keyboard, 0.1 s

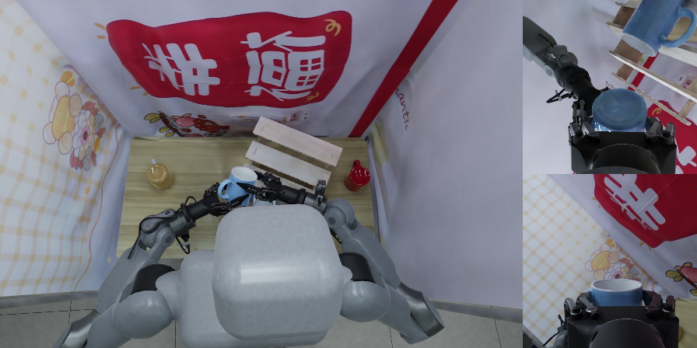R -54 973 289, -94 -6 35, 20 71 67, 79. L -57 1002 264, 89 -2 45, -37 55 75, 78. Camera 1331, 0 96 30, 100 0 0

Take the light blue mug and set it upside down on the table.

R> f1 z11 L> r1 x14
